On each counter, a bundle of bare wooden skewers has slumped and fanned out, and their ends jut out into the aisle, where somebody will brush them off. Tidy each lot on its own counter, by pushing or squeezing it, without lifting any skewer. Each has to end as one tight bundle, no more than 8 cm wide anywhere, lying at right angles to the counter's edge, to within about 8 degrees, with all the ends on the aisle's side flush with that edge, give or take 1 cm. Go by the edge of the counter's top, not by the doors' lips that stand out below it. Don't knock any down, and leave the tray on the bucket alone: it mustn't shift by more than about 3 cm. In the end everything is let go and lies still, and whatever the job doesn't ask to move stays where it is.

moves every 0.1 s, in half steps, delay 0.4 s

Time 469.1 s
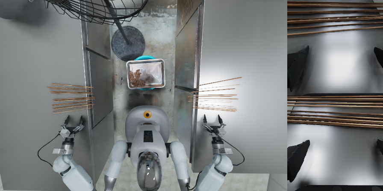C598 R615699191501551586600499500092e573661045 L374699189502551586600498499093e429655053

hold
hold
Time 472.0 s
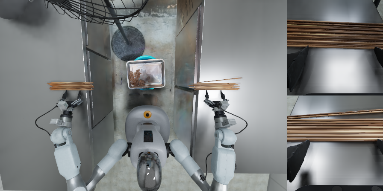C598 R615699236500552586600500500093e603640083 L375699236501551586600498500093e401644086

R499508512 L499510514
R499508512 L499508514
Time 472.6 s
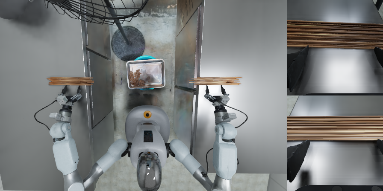C598 R615699243500551586600499500093e606639090 L375699243501551586600498500093e398644092

R501506510 L499508508
R500506504 L500508502
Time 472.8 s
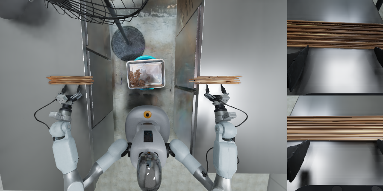C598 R615699244500551586600499500093e606638091 L375699245501551586600498500093e398644094

R500506500 L500508500
R500506500 L500508500
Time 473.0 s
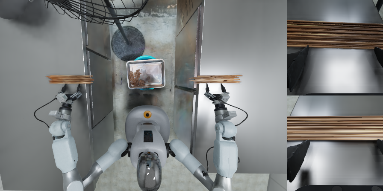C598 R615699246500551586600500500093e607638093 L375699246501551586600498500093e397644095

R500508500 L500508498
R500500500 L500500500
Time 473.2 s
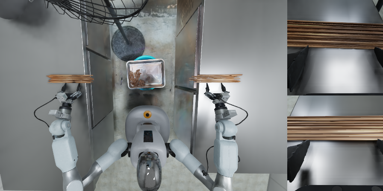C598 R615699246500551586600500500093e607638093 L375699247501551586600498500093e397644096

hold
hold
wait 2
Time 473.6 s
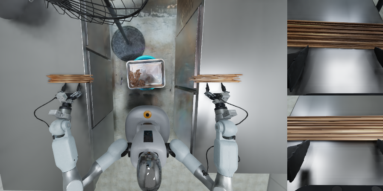C598 R615699246500551586600500500093e607638093 L375699247501551586600498500093e397644096

hold
hold
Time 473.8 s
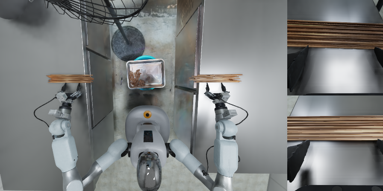C598 R615699246500551586600500500093e607638093 L375699247501551586600498500093e397643096

hold
R477486490507498492500 L521486489506502506500
R453470479511496485500 L544472479511504513500
R441464476513494485500 L554466476513506515500
R437470490513494485500 L561474488513506515500
R430480499515494483500 L566482498515504517500
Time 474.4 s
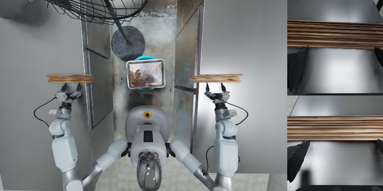C598 R615699246501551586600498500093e606638092 L376699246500551586600499500093e398643094

R426486503513494483500 L572486501513506517500
R426488503513494483500 L574486501513508517500
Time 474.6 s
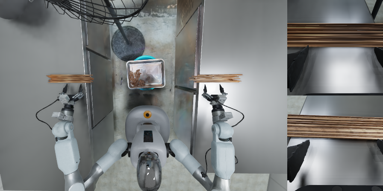C598 R608695243503546589600491502093e603637088 L382695243499546589600506498093e401643090

R423486505513494483500 L572482505515508517500
R426490503511494485500 L570486505515506515500
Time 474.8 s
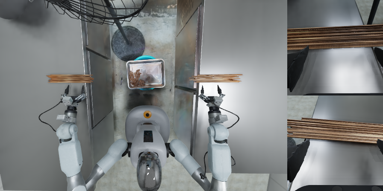C598 R601694243504542591599485502093e600637087 L388694243497542591599512498093e403642088

R431500517511494487500e496484536 L563500520511504513500
R436512534509496489500e502478562 L558514538507504509500
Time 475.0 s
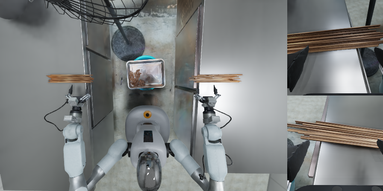C598 R596692243505538592598481503093e599636087 L393693244496539592599517497093e404642087

R446518534507496490500 L547518539506506506500
R479520543504496496500 L515518543504504504500
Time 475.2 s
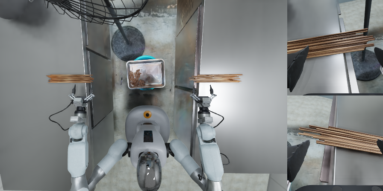C598 R589692244505535594597475504093e597634089 L399692244496534594597522496093e404641087

R512524555 L487518551
R523516546 L477510543
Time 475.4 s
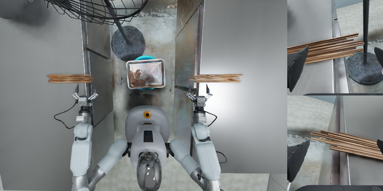C598 R583693247506531595596471503093e597632094 L404693248495532595596526496093e404641090

R531502522 L473494520
R534492506 L467486508
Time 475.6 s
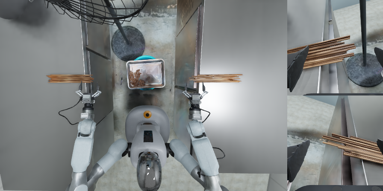C598 R580695250505530595595469505093e598630101 L407696252497531595596528494093e401640096

R542490503 L460488503
R542490503 L458488503
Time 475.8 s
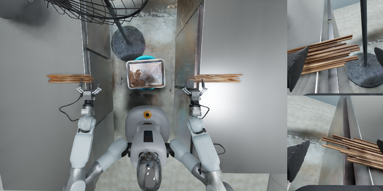C598 R582698255505531595595469505093e599630106 L404699256496532595596528494093e399640101

R542488503 L458486501
R542490501 L458486501
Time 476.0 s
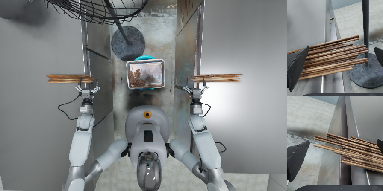C598 R585699256505531595595469505093e600630107 L402699257497532595596528494093e398640102

R542490501 L460486503
R542490501 L460488503
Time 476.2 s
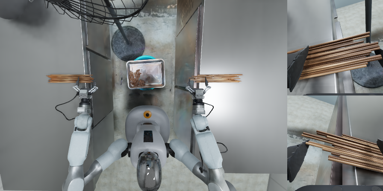C598 R589699256505531595595469505093e601631106 L398699257497532595596528494093e398641101

R536488502 L464486502
R532490502 L470486502
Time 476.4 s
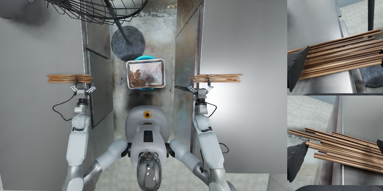C598 R594699256505531595595469505093e602632105 L393699257497532595596528494093e397642101

R524492502 L476488502
R520490501 L478492501
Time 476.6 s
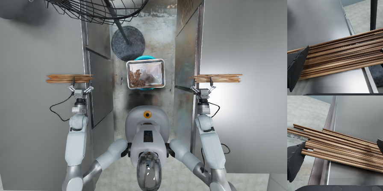C598 R597699256505531595595469505093e603632104 L390699257497532595596528494093e397642101

R516490501 L478494501
R518492501 L474496500
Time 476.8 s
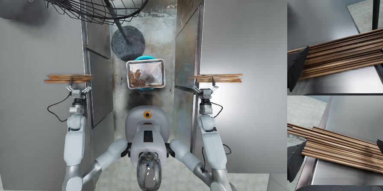C598 R600698256505531595595469505093e604633104 L387698257497531595596528494093e396643101

R500494500 L494496498
R482494499 L516498497
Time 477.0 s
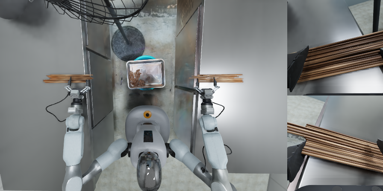C598 R601698256504531595595469505093e604633103 L387698257498531595596528493093e396643101

R454494499 L544498497
R426496499 L572498499
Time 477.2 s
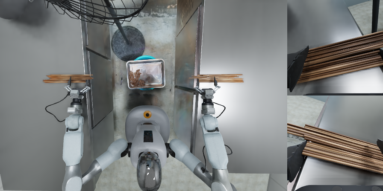C598 R601698256504530595595469506093e604633103 L387698257499531595596527492093e395643101

R444498500 L556496500
R444498500e499498510 L554498500
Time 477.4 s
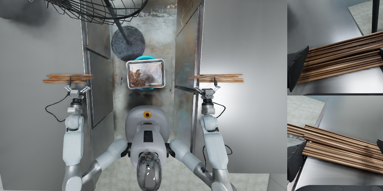C598 R601698256506530595595470504093e604633104 L387698257496531595596528495093e396643100

R438494502e495494516 L562496500
R444496500 L556494500
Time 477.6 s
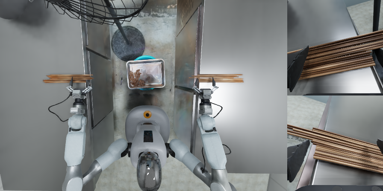C598 R595698256506530595595470504093e603632104 L393698257495531595596528496093e397642100

R458496521 L541494521
R463492542 L535492544
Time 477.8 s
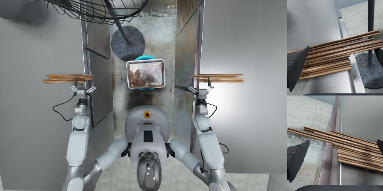C598 R591698256506530595595469503093e602631106 L397699256495531595596528496093e398641101

R484488553 L512488555
R516486555 L482488553
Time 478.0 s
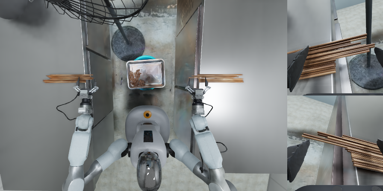C598 R584698256505530595595469505093e601631108 L404699256496531595596528494093e398640102

R542486537 L454486533
R553488516 L449486513
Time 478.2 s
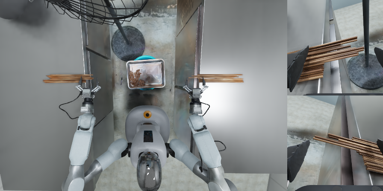C598 R581699259505531595595470505093e600630112 L407699260496531595596528495093e398640106

R556492502 L444488502
R556490502 L446488502
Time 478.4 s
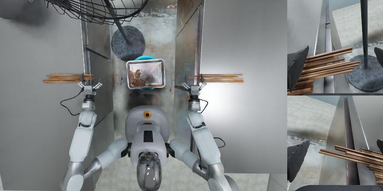C598 R581699264505531595595469505093e600630116 L405699265496532595596528494093e397640110

R556490502 L446488502
R558488502 L444486502
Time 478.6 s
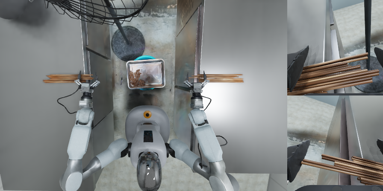C598 R586699266505531595595469505093e602630117 L401699267497532595596528494093e396641112

R546490501 L456486501
R534490502 L466486502
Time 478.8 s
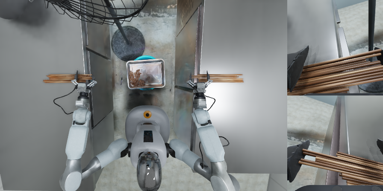C598 R591699266505531595595469505093e604631116 L396699267497532595596528494093e395642111

R522490501 L478488503
R520490501 L476490502
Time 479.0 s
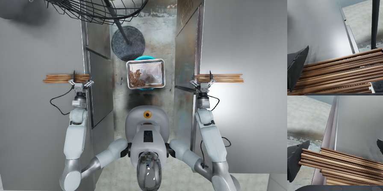C598 R596699266505531595595469505093e605632115 L390699267497532595596528494093e394643111

R518490501 L478494501
R518492501 L474494500
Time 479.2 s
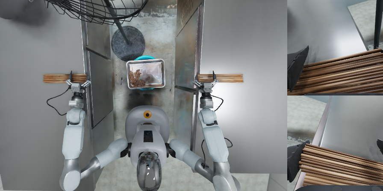C598 R600699266505531595595469505093e606633114 L388698267497531595596528494093e393643110

R500492500 L490496499
R486492501e502502500 L506496498
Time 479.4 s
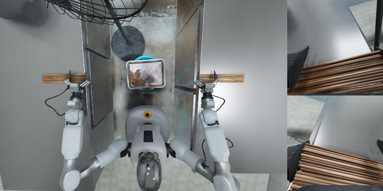C598 R601698266505531595595469505093e606633114 L387698267498531595596528493093e393644110

R463480487e493496485 L529484484
R440468474 L552470471
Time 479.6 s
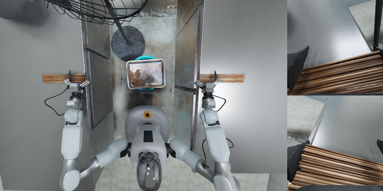C598 R601698266503531595595469506093e607634113 L387698267499531595596527492093e393644110

R451468479 L548468477
R470470464 L531470464
